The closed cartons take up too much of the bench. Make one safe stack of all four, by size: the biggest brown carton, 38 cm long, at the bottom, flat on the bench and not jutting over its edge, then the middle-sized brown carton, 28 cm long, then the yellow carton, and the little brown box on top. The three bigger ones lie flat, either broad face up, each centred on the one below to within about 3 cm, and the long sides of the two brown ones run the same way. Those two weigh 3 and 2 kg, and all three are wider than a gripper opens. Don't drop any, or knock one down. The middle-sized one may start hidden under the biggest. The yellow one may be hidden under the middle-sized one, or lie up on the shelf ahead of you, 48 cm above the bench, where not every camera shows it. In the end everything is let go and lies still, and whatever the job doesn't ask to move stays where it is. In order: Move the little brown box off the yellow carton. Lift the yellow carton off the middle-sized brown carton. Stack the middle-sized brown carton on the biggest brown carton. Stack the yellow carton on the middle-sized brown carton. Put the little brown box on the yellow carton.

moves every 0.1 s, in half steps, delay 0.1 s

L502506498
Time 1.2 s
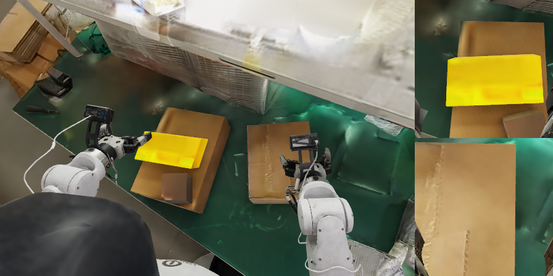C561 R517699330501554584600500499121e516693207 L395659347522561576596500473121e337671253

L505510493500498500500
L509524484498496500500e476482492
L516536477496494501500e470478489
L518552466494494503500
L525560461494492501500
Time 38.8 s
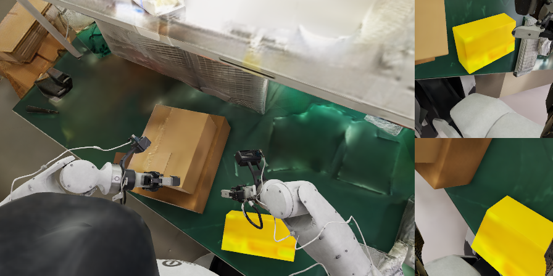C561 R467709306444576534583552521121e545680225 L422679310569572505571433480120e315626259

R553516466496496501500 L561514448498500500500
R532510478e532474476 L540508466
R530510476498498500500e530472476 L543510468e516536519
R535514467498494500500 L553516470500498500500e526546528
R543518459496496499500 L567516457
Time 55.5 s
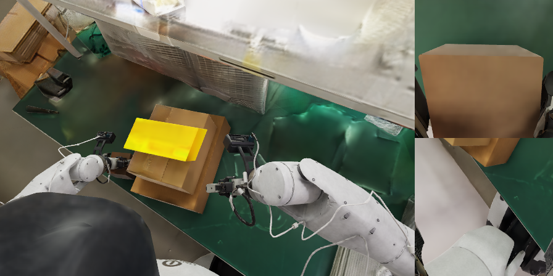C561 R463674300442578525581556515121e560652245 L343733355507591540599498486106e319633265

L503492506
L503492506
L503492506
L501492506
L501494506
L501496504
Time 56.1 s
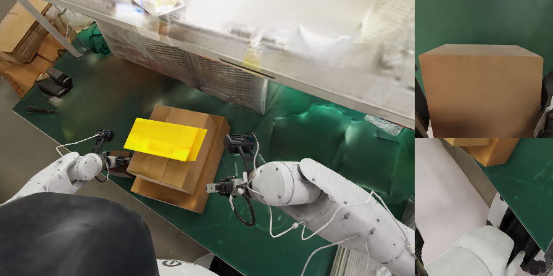C561 R463674300442578525581556515121e560652245 L344733355508591540599498486106e319633265

hold
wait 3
L504480499
L510460500
L519422503
L525398503
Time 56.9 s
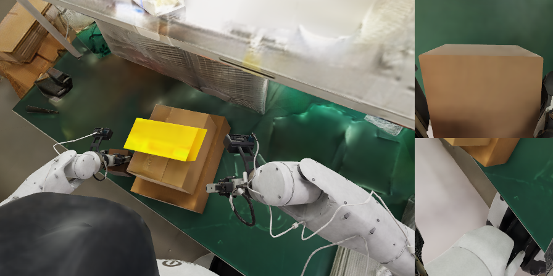C561 R463674300442578525581556515121e560652245 L345725355507592539599498486106e317630263

L530386507502504500490
L529386505
L529386505
L529386505
L529386505504504499490
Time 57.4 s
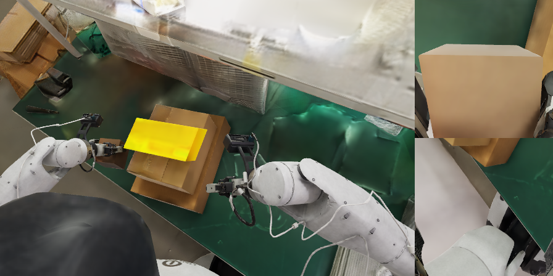C561 R463674300442577525581556515121e560652245 L352698355508592539599498485106e315622259

L527386505
L527388505
L532388506
L544404506502504500490
L556418506502506500490
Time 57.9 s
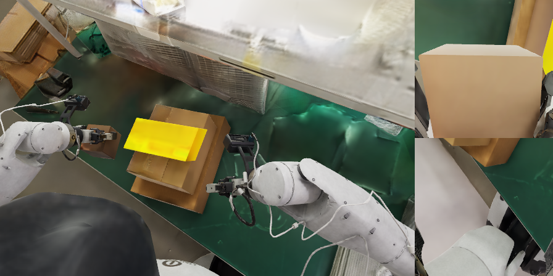C561 R463674300442577525581556515121e560652245 L359672355509592539599498483106e315619260

L567446502502506500490e517508536
L574462503502506500490e519510539
L565484498500506498490
L563492500500506500490
L567496502500506500490
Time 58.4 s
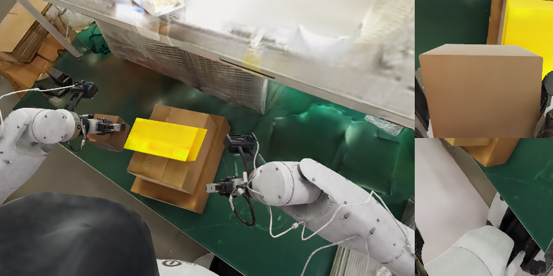C561 R463674300442577525581556515121e560652245 L374663356510591539598498480106e319619268

L579500497500508500490
L577502498500506500490
L579502497500508500490
L579502497500508500490
L546504497
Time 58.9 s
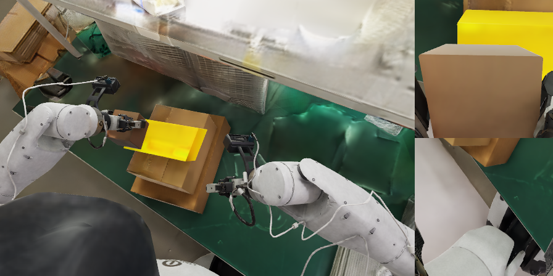C561 R463674300442577525581556515121e560652245 L393662355513591539597498474106e326619278

L547504499498504500490e523482524
L557506500498504502490e530480531
L565504500500506502490
L537504501
L527510501
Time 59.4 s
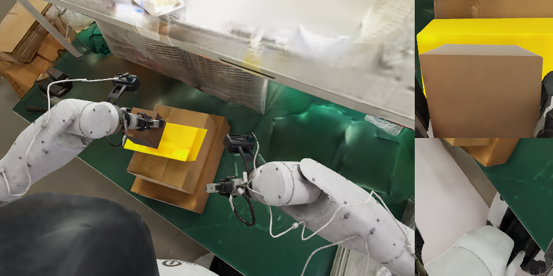C561 R463674300442577525581556515121e560652245 L405663355514591538596498470106e332618284

L527516501
L530520498500504500490
L516516499e507488507
L506516499e502486502
L498516500
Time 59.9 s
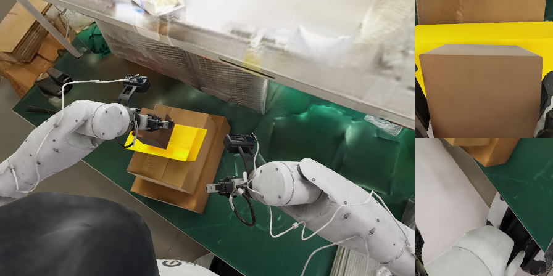C561 R463674300442577525581556515121e560652245 L410666355515591538595498469106e335618286

L498518498
L500520498
L502518498
L500518498
L500518498
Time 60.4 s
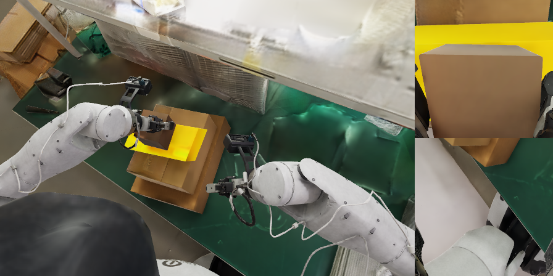C561 R463674300442577525581556515121e560652245 L410669355514591539595498470106e335618286

L502514498
L502508498
L502506498
L500506498
L500504498
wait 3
L500504498500500500516
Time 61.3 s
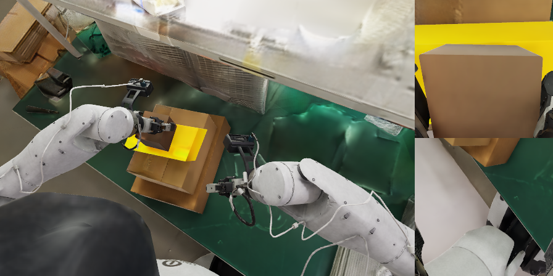C561 R463674300442577525581556515121e560652245 L410670355514591538595498470106e335618286

L500504498498500500516
L499484494498500500514
L497464493
L498434488
L495414485
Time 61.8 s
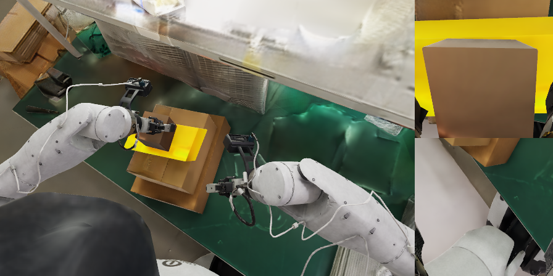C561 R463674300442577525581556515121e560652245 L410667353514592537595498469120e334616286

L484414468
L469424455
L461448446e458464451
L462466448e458470447
L461478452
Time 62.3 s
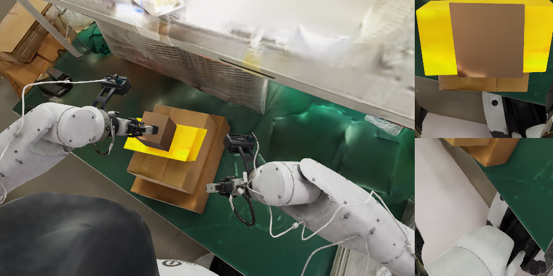C561 R463674300442577525581556515121e560652245 L402650342514592537595498469120e327609278

L476486470
L481492475
L481494473
L481492475e482488469
L486494480e487484472
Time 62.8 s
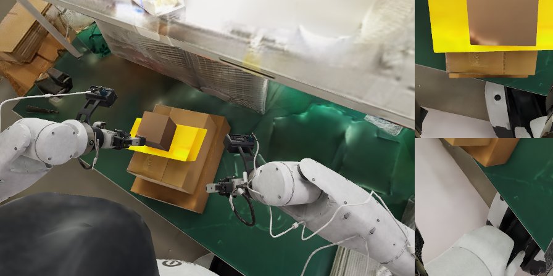C561 R463674300442577525581556515121e560652245 L397648335514592537595497470120e321607270

L485494486
L490496488
L492498487
L492498487
L492498487
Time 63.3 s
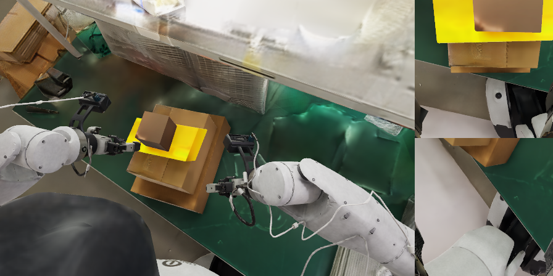C561 R463674300442577525581556515121e560652245 L394648332514591538595498470120e319606266

L492496487
L497496493e496488489
L500496498e499488494
hold
hold
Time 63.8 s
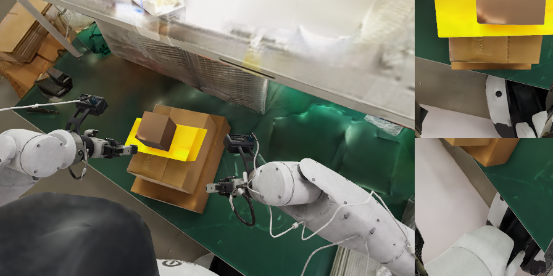C561 R463674300442577525581556515121e560652245 L393648330514592538595498470120e318605263

hold
hold
hold
hold
hold
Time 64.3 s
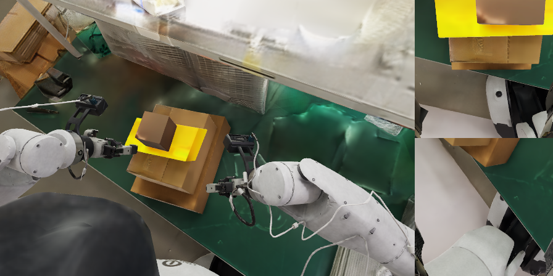C561 R463674300442577525581556515121e560652245 L393647330514591538595498470120e318605263

hold
hold
hold
hold
hold
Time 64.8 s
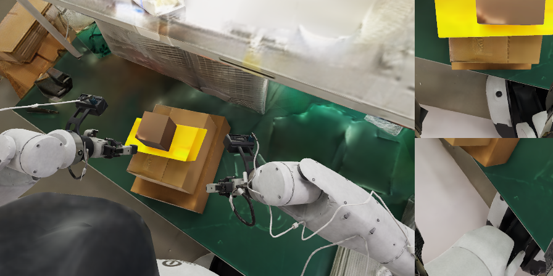C561 R463674300442577525581556515121e560652245 L393647330514591538595498470120e318605263

hold
hold
hold
hold
hold
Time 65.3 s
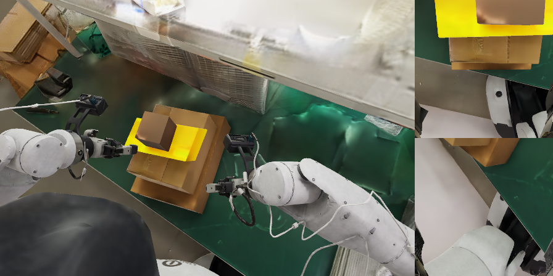C561 R463674300442577525581556515121e560652245 L393647330514591538595498470120e318605263

done
